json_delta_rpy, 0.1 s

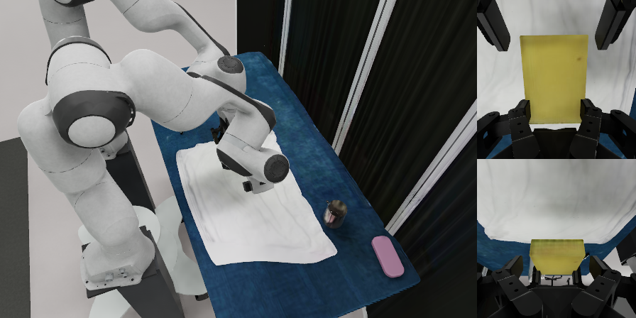R 412 -114 153, -1 71 -71, -100 -1 1, 85. L 410 -38 138, 0 0 -100, -100 -1 0, 56. Camera 160 -769 1055, 21 57 -79, 94 -35 0

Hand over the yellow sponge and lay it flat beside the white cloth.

{"right": {"position": {"x": 0.0, "y": 2.6, "z": -3.2}}, "left": {"grip": 0.19}}
